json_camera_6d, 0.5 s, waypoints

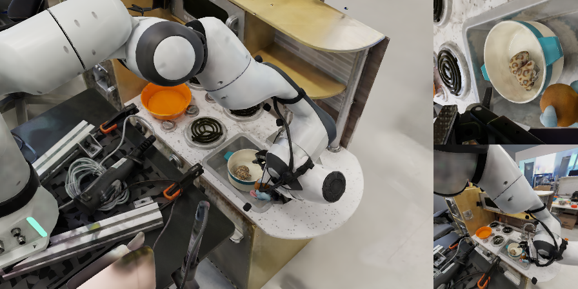R 124 87 1272, -36 -1 93, 36 92 15, 88. Camera 1136, 0 -64 -77
{"arm": {"position": [0.124, 0.087, 1.272], "rotation": [0.860, -0.390, 0.328, 0.361, 0.921, 0.148], "gripper": 0.088}}

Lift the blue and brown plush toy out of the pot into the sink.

{"arm": {"position": [0.129, 0.090, 1.269], "rotation": [0.861, -0.391, 0.326, 0.360, 0.920, 0.153], "gripper": 0.088}}
